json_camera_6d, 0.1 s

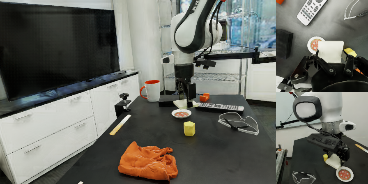R 198 47 751, 12 95 28, 17 26 -95, 75. Camera 362, -11 -95 -29
{"arm": {"position": [0.198, 0.047, 0.751], "rotation": [0.979, -0.162, 0.126, 0.166, 0.263, -0.950], "gripper": 0.075}}

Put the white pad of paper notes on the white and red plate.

{"arm": {"position": [0.192, 0.049, 0.783], "rotation": [0.978, -0.157, 0.136, 0.174, 0.259, -0.950], "gripper": 0.035}}
